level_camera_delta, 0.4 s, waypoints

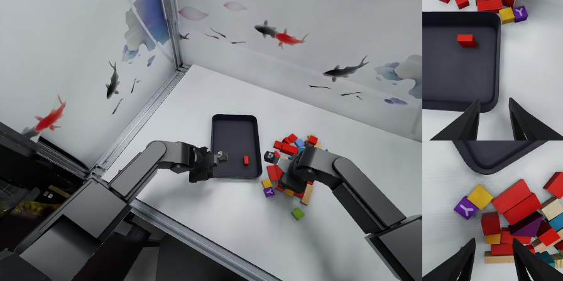R 251 608 189, -2 100 5, 52 -3 85, 45. L 12 601 219, 58 81 6, 3 5 -100, 35. Base. Camera 682, 0 87 49, 100 0 0

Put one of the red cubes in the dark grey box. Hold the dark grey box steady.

R494511498496497500501 L507511497499505501501 B500500500
